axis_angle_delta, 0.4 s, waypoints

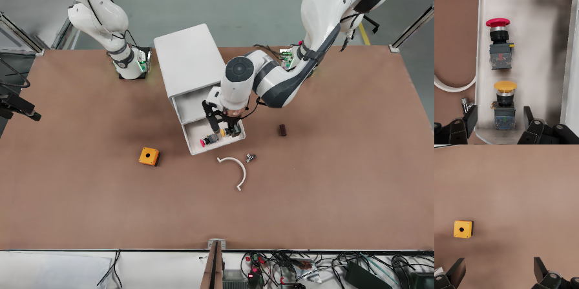R 568 -557 462, 7 1 -100, -9 -100 -2, 85. L 495 63 230, -1 -6 -100, -93 -38 3, 60. Camera 826 28 938, -33 -2 -94, 0 100 -2

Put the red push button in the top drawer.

right position: 0.0 0.0 0.0
left position: 1.8 -5.5 -0.8; rotation: 0.15 0.14 0.98 7.3; gripper: 6.0
